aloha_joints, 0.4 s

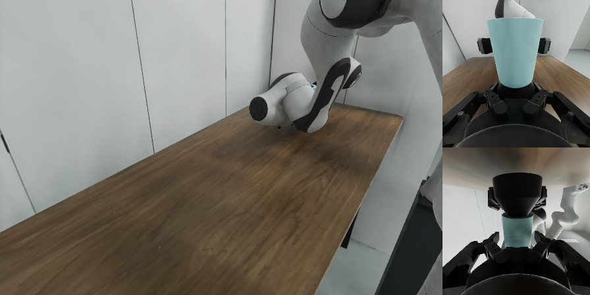R joints -30 40 -9 -109 67 62 -18, 483 -316 136, 6 99 14, -100 6 0, 83. L joints -32 40 -8 -103 -102 130 97, 481 -315 48, -7 -93 -35, -100 7 0, 79. Camera 129 636 447, 54 -69 -48, -79 -61 -1
[-0.554, 0.696, -0.134, -1.797, -1.778, 2.273, 1.697, 0.93, -0.519, 0.697, -0.154, -1.894, 1.177, 1.076, -0.321, 0.98]

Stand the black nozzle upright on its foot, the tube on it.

[-0.552, 0.754, -0.135, -1.767, -1.798, 2.267, 1.736, 0.45, -0.526, 0.623, -0.154, -1.925, 1.184, 1.061, -0.274, 1.00]
